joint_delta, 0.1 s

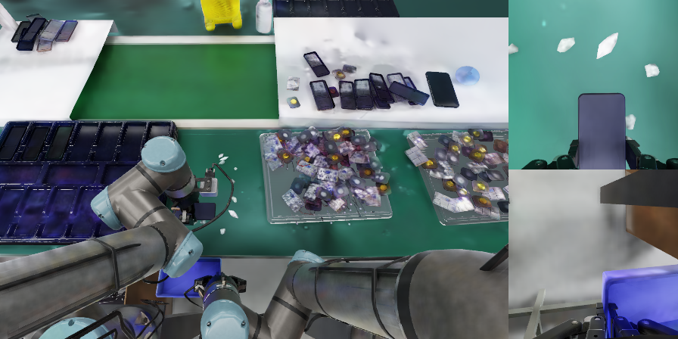R joints 149 -71 146 -183 -103 60, 147 95 -14, 34 16 -93, 0 99 17, 7. L joints 48 -88 143 -143 -91 -132, 328 178 14, -4 0 -100, -100 1 4, 54. Camera 79 1 763, 46 0 -89, 0 -100 0

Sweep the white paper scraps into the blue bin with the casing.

R500500500500500500493 L470462537497496471501
